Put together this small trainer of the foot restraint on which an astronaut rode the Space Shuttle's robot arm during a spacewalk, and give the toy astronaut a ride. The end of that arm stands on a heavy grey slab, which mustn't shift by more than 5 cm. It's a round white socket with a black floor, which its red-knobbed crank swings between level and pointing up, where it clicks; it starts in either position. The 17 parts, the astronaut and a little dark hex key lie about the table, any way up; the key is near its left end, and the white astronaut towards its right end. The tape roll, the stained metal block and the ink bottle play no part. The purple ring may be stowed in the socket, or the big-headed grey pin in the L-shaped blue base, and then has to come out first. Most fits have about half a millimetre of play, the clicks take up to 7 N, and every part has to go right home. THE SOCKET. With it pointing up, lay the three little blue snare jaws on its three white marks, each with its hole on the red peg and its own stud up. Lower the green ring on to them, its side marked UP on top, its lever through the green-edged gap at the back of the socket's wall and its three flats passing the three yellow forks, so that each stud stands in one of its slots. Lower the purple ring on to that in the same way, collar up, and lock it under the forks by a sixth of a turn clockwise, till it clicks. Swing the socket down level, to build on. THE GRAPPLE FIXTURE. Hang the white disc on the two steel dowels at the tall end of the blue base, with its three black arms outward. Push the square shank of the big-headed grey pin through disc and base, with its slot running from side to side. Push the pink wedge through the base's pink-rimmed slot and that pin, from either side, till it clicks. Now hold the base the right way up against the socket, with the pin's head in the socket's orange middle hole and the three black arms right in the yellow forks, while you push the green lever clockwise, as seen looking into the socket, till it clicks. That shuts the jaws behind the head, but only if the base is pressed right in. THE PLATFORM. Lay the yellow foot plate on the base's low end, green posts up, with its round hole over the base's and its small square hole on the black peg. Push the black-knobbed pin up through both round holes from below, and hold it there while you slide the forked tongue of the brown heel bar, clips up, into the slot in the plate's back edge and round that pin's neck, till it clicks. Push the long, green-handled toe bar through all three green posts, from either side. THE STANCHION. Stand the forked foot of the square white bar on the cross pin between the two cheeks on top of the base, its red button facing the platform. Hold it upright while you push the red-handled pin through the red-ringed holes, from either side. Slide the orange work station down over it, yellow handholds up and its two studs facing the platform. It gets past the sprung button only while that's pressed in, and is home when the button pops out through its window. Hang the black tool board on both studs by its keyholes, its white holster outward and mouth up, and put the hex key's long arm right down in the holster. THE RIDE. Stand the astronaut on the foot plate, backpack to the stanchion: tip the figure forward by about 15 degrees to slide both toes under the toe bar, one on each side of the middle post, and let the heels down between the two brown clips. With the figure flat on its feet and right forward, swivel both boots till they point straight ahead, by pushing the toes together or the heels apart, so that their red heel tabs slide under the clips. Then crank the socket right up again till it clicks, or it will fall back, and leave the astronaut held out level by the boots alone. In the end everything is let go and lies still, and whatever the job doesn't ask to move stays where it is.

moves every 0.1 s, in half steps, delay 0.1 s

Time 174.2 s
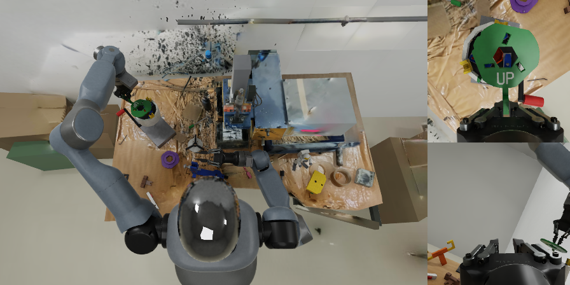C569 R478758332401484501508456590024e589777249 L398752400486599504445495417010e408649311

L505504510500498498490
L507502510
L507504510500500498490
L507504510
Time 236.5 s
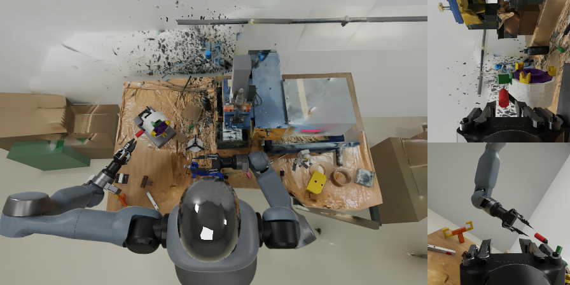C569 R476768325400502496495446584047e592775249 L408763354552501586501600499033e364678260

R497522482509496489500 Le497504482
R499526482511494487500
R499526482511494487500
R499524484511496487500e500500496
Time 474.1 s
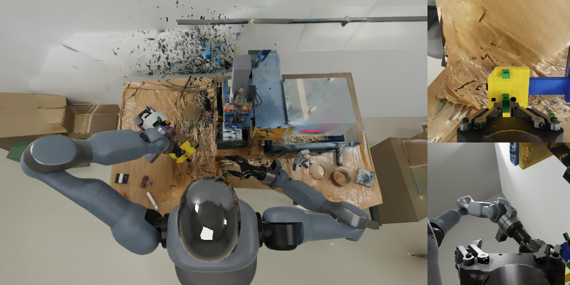C569 R513753322412454510488543589081e630739258 L464783345523596517432504573012e392648295

L490506507502498504490
L490506507
L494508504500498504490
L494508502e517492511
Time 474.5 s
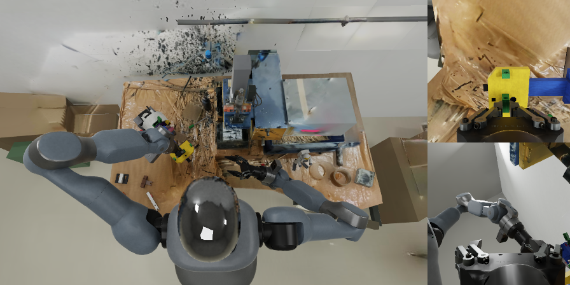C569 R513753322412454510488543589081e630739258 L463785345521596518431502572012e396646297

L496502504
L496500502
L498498504
L498498504
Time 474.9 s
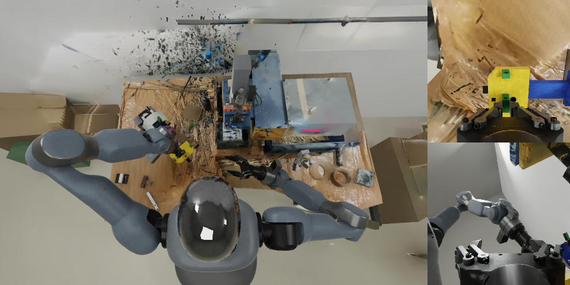C569 R513753322412454510488543589081e630739258 L463786345521596517430502572012e397645298

L498498504
L498498502
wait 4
L496502500
L494506500
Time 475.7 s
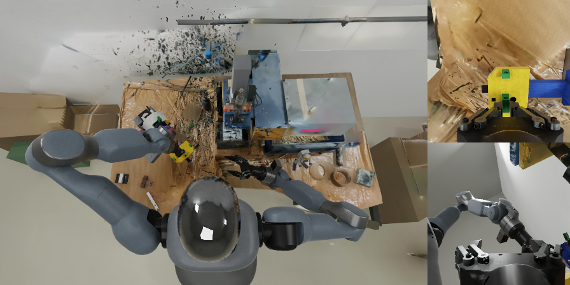C569 R513753322412454510488543589081e630739258 L462785346520596518430501572012e397645298

L492506503
L494506500502500500490
L498504500
L502504496
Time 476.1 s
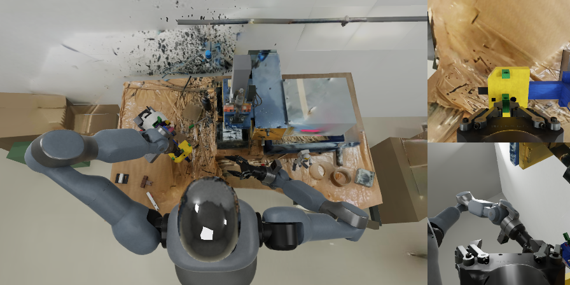C569 R513753322412454510488543589081e630739258 L461786347520596519430500572012e397645298

L502502498
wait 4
L504504498
L504506496500500498490
L502504498
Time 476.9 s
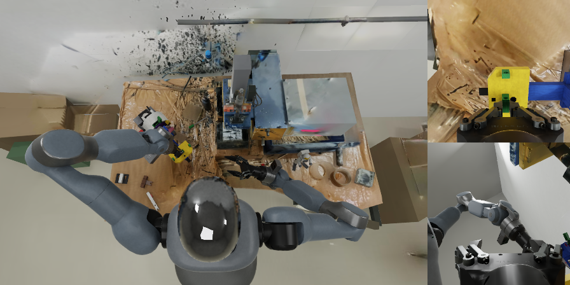C569 R513753322412454510488543589081e630739258 L461787346520596519430501572012e397646298

L500506500
L500508500
L498506502
L498504502
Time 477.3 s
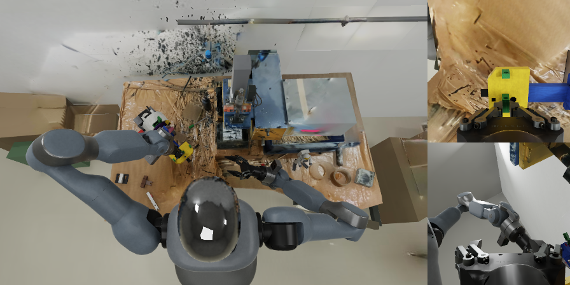C569 R513753322412454510488543589081e630739258 L462788345521596518430501572012e396647299

L498504504
L498506502
L498506504
L498506504
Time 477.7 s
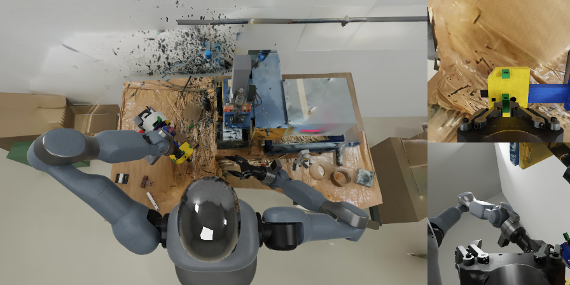C569 R513753322412454510488543589081e630739258 L462789345521596519430501572012e396647300

L498504502
L496504502
L496504502
L496504500
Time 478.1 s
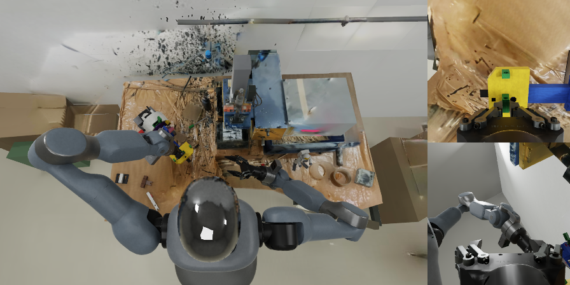C569 R513753322412454510488543589081e630739258 L462790346521596519430501572012e397648300

L496504500
L500500500
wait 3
L500500500500500500514
L500500500500500500509
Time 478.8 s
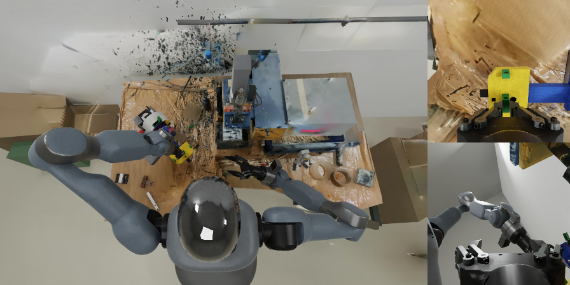C569 R513753322412454510488543589081e630739258 L462790346521596519430501572013e397648301

L500500500500500500507
hold
hold
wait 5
R502506496502498496460 L496490498
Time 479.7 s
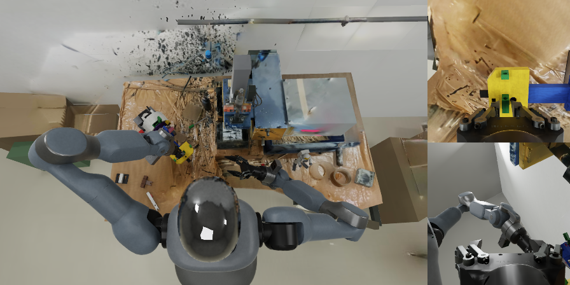C569 R513753322412454510488543589081e631738258 L462790346521596519430501572020e397647300

R505512492501496490460 L494478496
R508514493501496486462 L494470494
R507512491501496488481 L494470494
R505512490503496488493 L494470494
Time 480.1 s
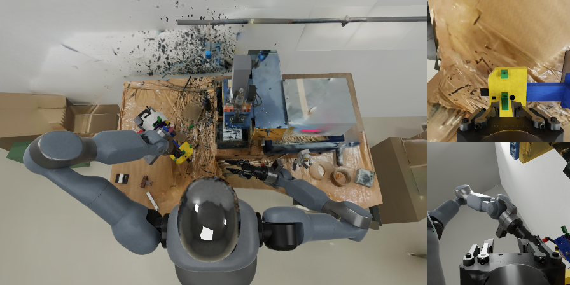C569 R514756321408461508489544589035e632735258 L461785345521596519430501572020e395645296

R505514490503496488500 L494472494
R509514489503494486500 L496484496
R511520485503492482500 L498494498
R513522487502492480500 Le514486501
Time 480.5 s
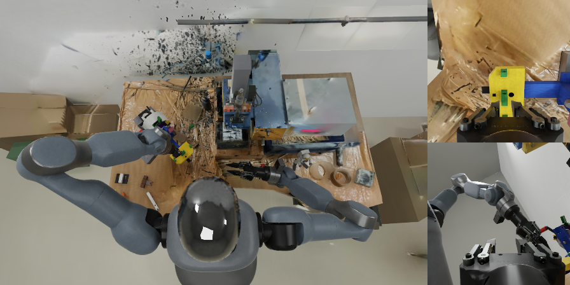C569 R515759318405470504490543590034e634731258 L460781344521596519430501572020e395643292

R509518487503494484500 Le516484501
R511518487503494484500
R511520485503494482500
R513520489503494482500
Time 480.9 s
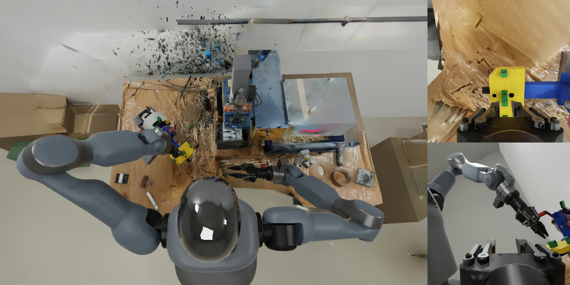C569 R517764315402482499491543590034e636725258 L460781344521596519430501572020e396642293

R513518487503494484500
R513520489505494484500
R515520487505494482500
R515520489503494482500 Le512490503
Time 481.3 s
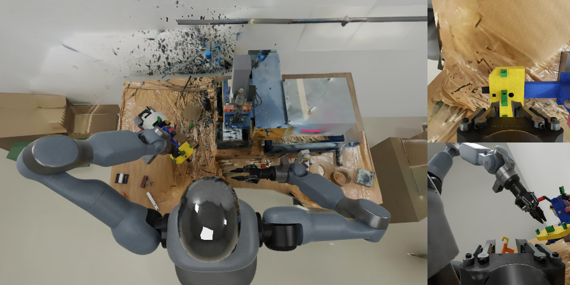C569 R520768313400495494492542591034e638719258 L460781344521596519430501572020e396641292

R515518489503494484500 Le512490503
R515518489505494484500
R517518489505492482500
R519518490505492482500
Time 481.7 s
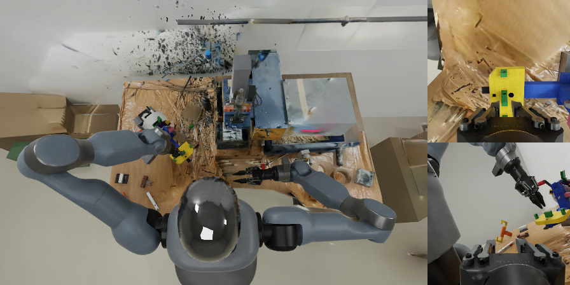C569 R523774309401510488493541591034e639714258 L460781344521596519430501572020e398640293

R519518492505494484500
R512510495503498490500
R512508495503496490500
R515514491505494486500
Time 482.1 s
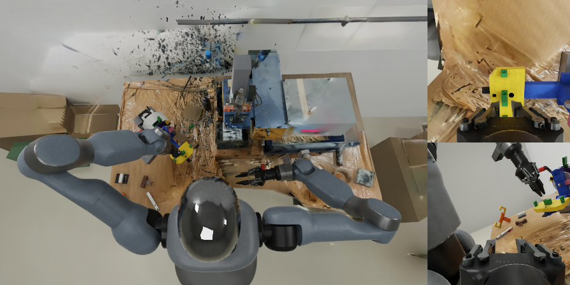C569 R526777308403519485494539592034e640710257 L460781344521596519430501572020e398640293

R519516492507494483500
R519516490505494484500
R512508497503496490500
R514510497503496490500
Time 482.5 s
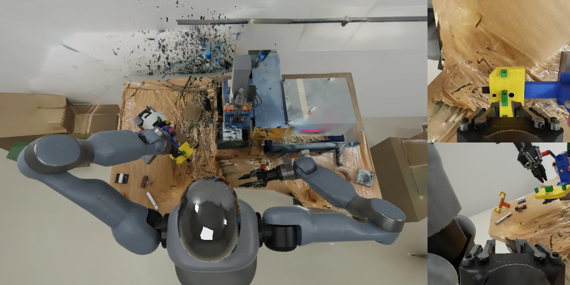C569 R530780306406529482494537593034e640707257 L460781344521596519430501572020e398640293

R519516492505494486500
R522516494507494483500
R520514494507492483500
R514508495503496490500
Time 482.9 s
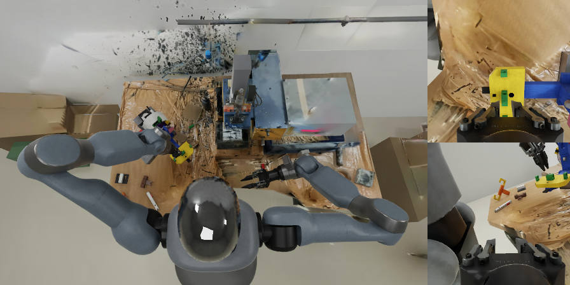C569 R534784305410539480494535594034e641704256 L460781344521596519430501572020e398640293

R514506497503496490500
R522514494505494486500
R524514494507492485500
R524514494507492485500
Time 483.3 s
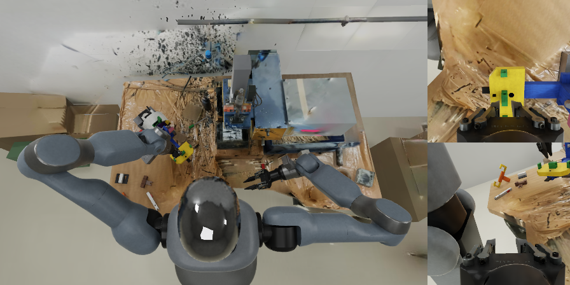C569 R537787303415548477493533594034e641702256 L460781344521596519430501572020e398640293

R514508497503496490500
R516506497503496490500
R522512496507492485500
R526512498509492485500
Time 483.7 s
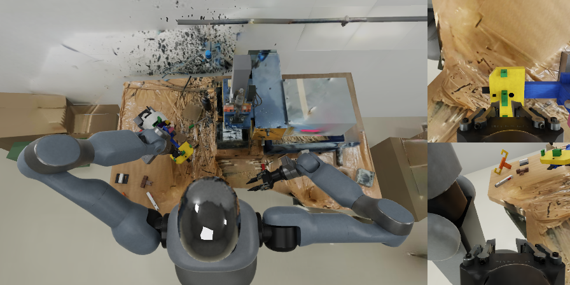C569 R541790302421556476492530595034e641700255 L460781344521596519430501572020e398640293

R524512496507492485500
R516508497503496490500
R514504499505494492500
R524510498507492487500
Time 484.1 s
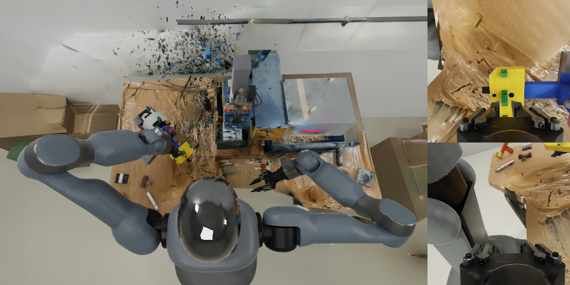C569 R545793302428564474490527596034e641698255 L460781344521596519430501572020e398640293

R526510498507492485500
R526510496507492485500
R516506499505494490500
R518504501505494490500
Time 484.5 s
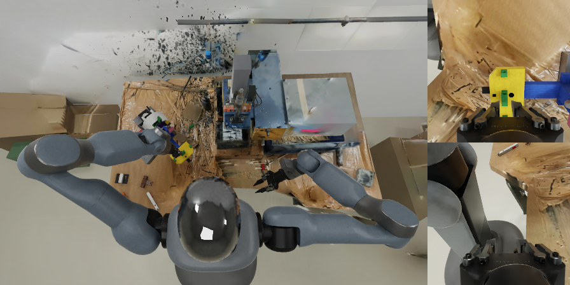C569 R551795301436572474487524596034e641696254 L460781344521596519430501572020e398640293

R524508500507492487500
R526508500509492485500
R526508498507490485500
R514504499505494492500
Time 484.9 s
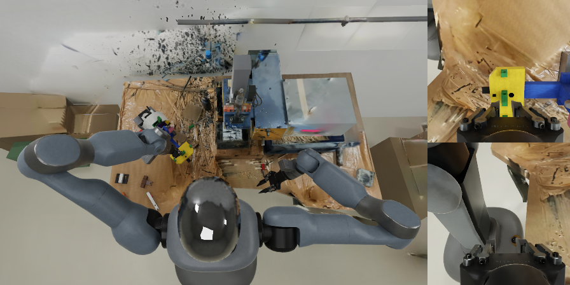C569 R556797301445579474484521597034e641694254 L460781344521596519430501572020e398640293

R514504503506494494500 Le508494501
R524506500507490489500 Le508494501
R528506502509490485500
R526506502509490485500
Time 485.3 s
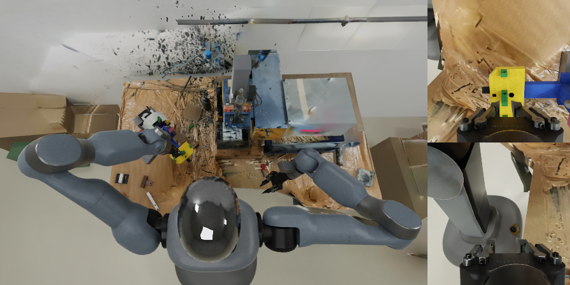C569 R561799301454585475480517596034e641693253 L460781344521596519430501572020e399639293

R526506502509490487500
R528506502509488487500
R528504504509488485500
R524502504509490487500
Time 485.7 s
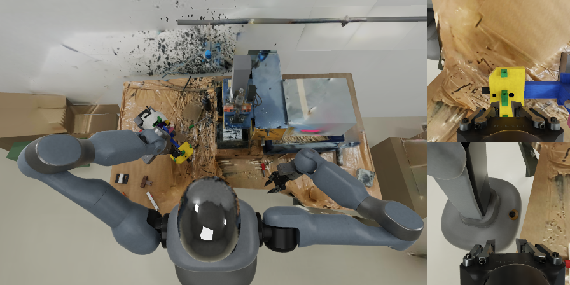C569 R567801301465591477473513595034e641692253 L460781344521596519430501572020e399639293

R524502504509488489500
R527504506509488487500
R527504506509486487500
R522502504509488489500
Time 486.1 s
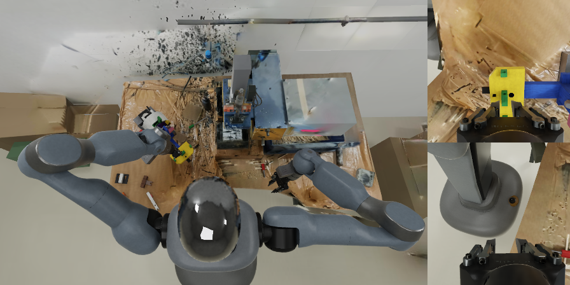C569 R572802303473594480467510594034e641691253 L460781344521596519430501572020e399639293

R523500506509488489500
R525500506509486487500
R527502508511484487500
R518500505507490491500
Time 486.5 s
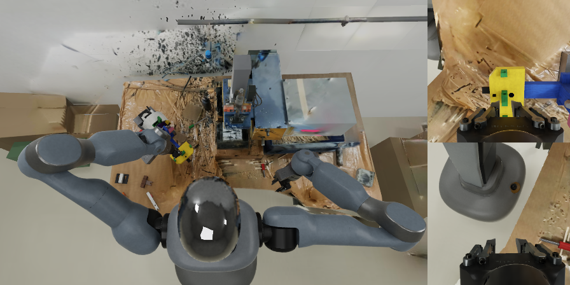C569 R577803304484598485459507591034e641690252 L460781344521596519430501572020e399639293

R518500505507488491500
R525502508511484489500
R527500508511482489500
R516500501506488494500
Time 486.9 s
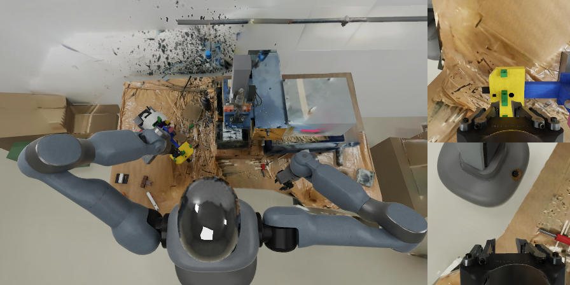C569 R582803307492599492450503587034e641688252 L460781344521596519430501572020e399639293

R514500503507488491500
R521500510511482489500
R519498509509482489500
R521498508509480489500
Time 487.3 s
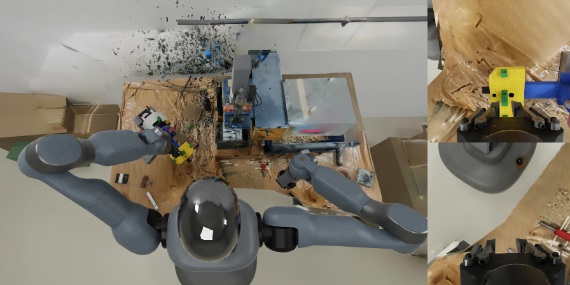C569 R586803309500600498441501581034e640686251 L460781344521596519430501572020e399639293

R521498512513476489500e496472500
R517498509509480491500e496472500
R515498507509478491500
R517498517513472491500
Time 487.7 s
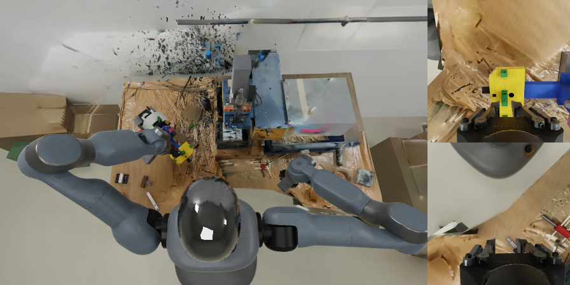C569 R590803312507600507430499571034e640682251 L460781344521596519430501572020e399639293

R510498505508480493500
R508498505508480495500
R511496515512472493500
R510498505506482494500
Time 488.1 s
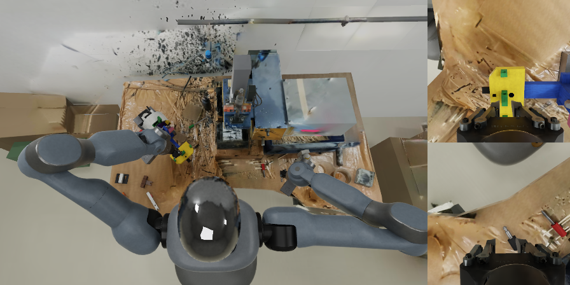C569 R592802316509598518418498557034e639677251 L460781344521596519430501572020e399639293

R504498504506480496500
R505498514512470495500
R504498504506482498500
R500500500504480498500
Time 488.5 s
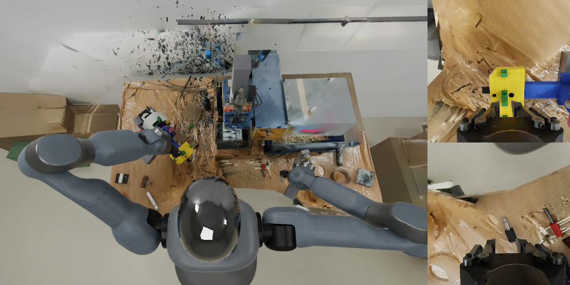C569 R594801319509596526409497542034e637671250 L460781344521596519430501572020e399639293

R499498510510470495500
R499498508510466497500
R494500506508466497500
R502502502504480498500
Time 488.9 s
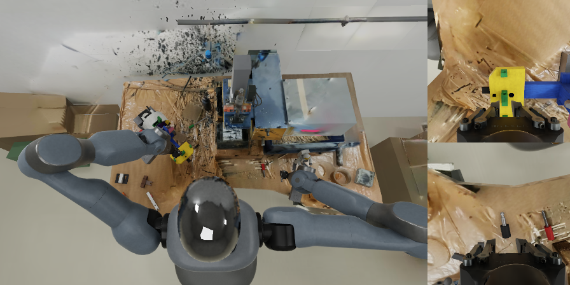C569 R592801322504594535402497521034e636668250 L460781344521596519430501572020e399639293

R502506498500492500500
R504508502
R502510502500496498500
R500510504502494500500
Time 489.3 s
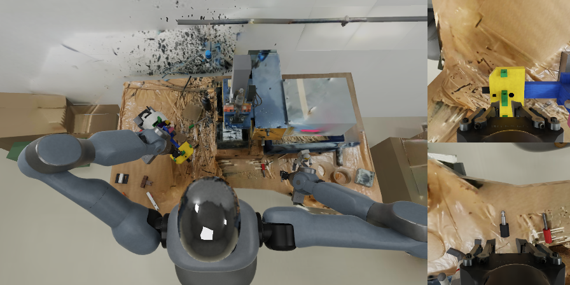C569 R592802322502593536401497514034e636667250 L460781344521596519430501572020e399639293

R500510504
R504510502500498500500
R502510502500496498500
R502510502
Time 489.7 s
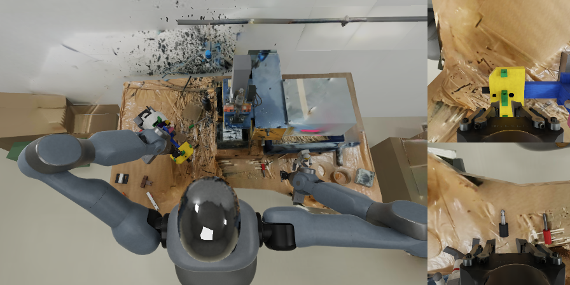C569 R592804324501593537401497511034e636669251 L460781344521596519430501572020e399639293

R500510504500496500500
R500508506
R502508504502496500500
R500508504
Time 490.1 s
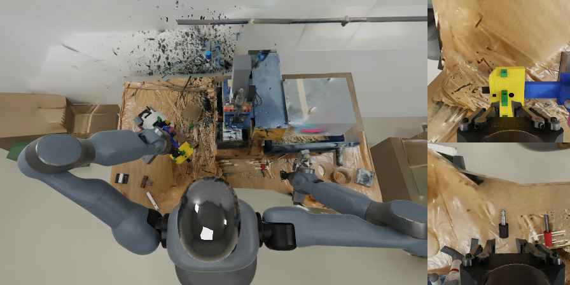C569 R592805325500593538400497508034e637670252 L460781344521596519430501572020e399639293

R502510500500496500500
R502506500
R504502498
hold
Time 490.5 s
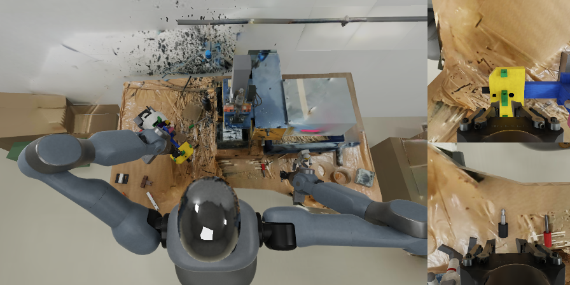C569 R592806325499592539400497506034e637672252 L460781344521596519430501572020e399639293

hold
R504518504496502496500
R505532510491502493500
R499524512494502496500
R501518512
